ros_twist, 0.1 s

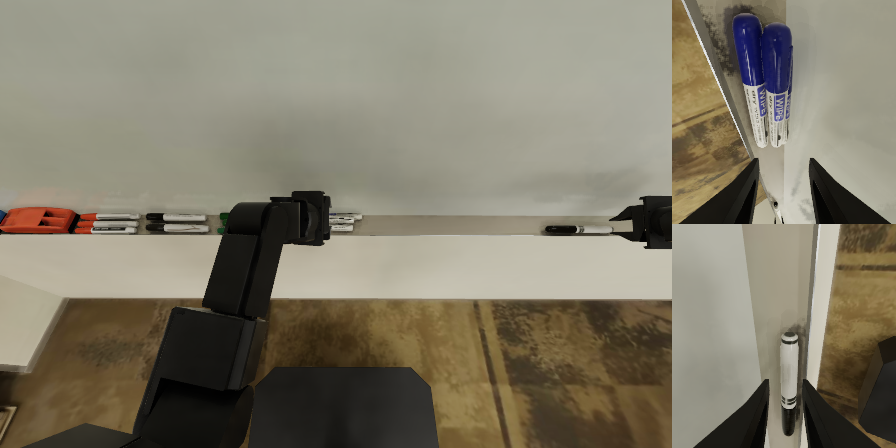R 541 -593 49, 41 6 -91, -91 1 -41, 25. L 548 46 74, 50 -40 -77, 84 0 55, 39. Base. Camera 218 26 622, 50 0 -87, 0 -100 0

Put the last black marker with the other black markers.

right_twist: {linear: {x: 0.024, y: -0.013, z: -0.017}, angular: {x: -0.01, y: -0.08, z: 0.16}}
right_gripper: {position: 0.024}
left_twist: {linear: {x: 0.000, y: 0.000, z: 0.000}, angular: {x: 0.00, y: 0.00, z: 0.00}}
left_gripper: {position: 0.038}
cmd_vel: {linear: {x: 0.000, y: 0.000}, angular: {z: 0.00}}
